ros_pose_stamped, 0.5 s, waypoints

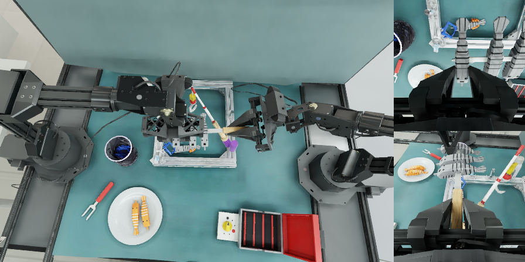R 65 -106 211, -13 91 -40, 99 14 0, 15. L 27 50 218, 0 1 -100, 8 -100 -1, 20. Camera -175 -21 802, 36 2 -93, 7 -100 1
right_pose: {position: {x: 0.0649, y: -0.1059, z: 0.2112}, orientation: {x: -0.548, y: -0.631, z: -0.360, w: 0.414}}
right_gripper: {position: 0.0150}
left_pose: {position: {x: 0.0271, y: 0.0504, z: 0.2181}, orientation: {x: -0.999, y: -0.039, z: 0.001, w: 0.004}}
left_gripper: {position: 0.0196}

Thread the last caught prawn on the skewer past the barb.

right_pose: {position: {x: 0.0649, y: -0.1060, z: 0.2111}, orientation: {x: -0.548, y: -0.631, z: -0.360, w: 0.414}}
right_gripper: {position: 0.0000}
left_pose: {position: {x: 0.0287, y: 0.0368, z: 0.2194}, orientation: {x: -0.999, y: -0.047, z: 0.008, w: 0.002}}
left_gripper: {position: 0.0055}
